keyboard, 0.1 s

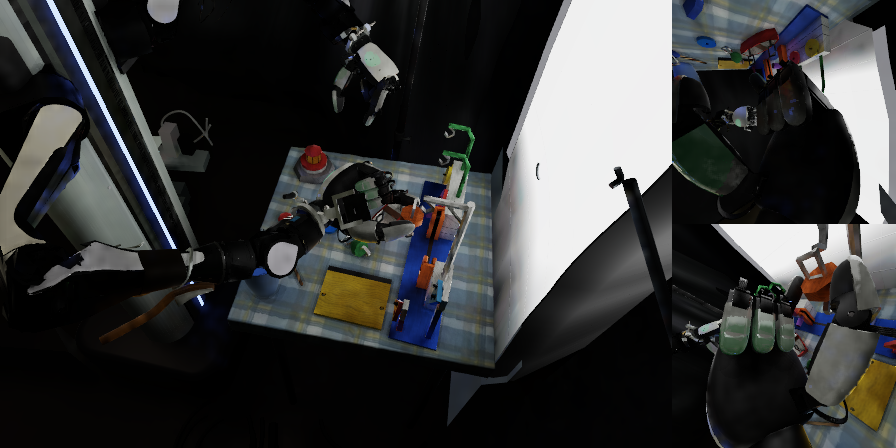R 121 565 451, 90 35 -26, -28 0 -96, 35, tips 49 107 69, 59 54 81, 27 85 -4, 45 78 -12, 57 81 -32. L 44 659 821, -45 49 -75, 88 10 -46, 55, tips 35 -114 75, 40 -36 83, 18 -76 6, 34 -76 -8, 48 -75 -21. Camera 815, 0 79 61, 100 0 0

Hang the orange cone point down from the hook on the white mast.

R> x16 L> z6
